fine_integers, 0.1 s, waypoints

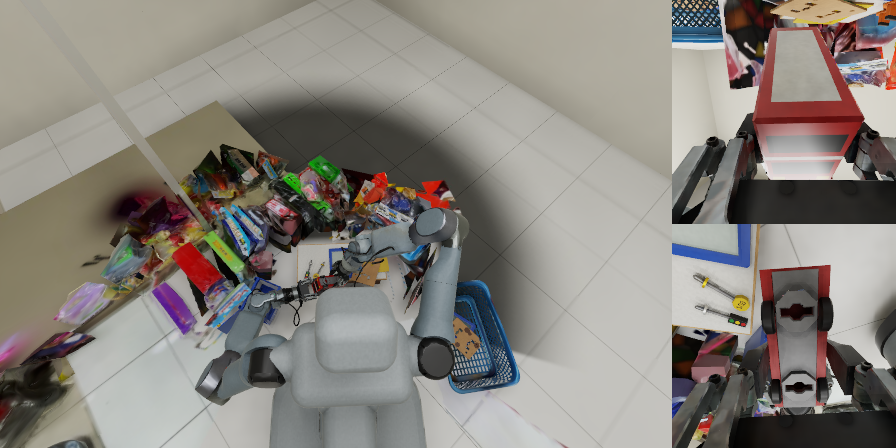R 356 44 286, -13 44 -89, -96 -27 1, 50. L 348 73 267, 28 -96 -9, 96 28 -1, 50. Camera -85 35 1647, 47 -1 -88, -3 -100 -1
35628,4448,28611,-22412,16944,5483,5003,34779,7281,26735,10543,14090,-9677,5014

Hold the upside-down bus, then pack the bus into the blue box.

35681,4433,28612,-22343,17022,5466,793,34810,7271,26813,10567,14129,-9664,855
